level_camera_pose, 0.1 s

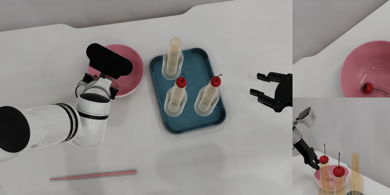R 259 839 306, -85 31 44, 46 0 89, 35. L -114 919 344, -7 86 51, 87 30 -38, 29. Camera 1033, 0 95 31, 100 0 0
R565710327415531544546500589035 L472730336493586551587530462029

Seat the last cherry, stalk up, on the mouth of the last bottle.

R565710327415531544546500589034 L473731343492586551588531463028
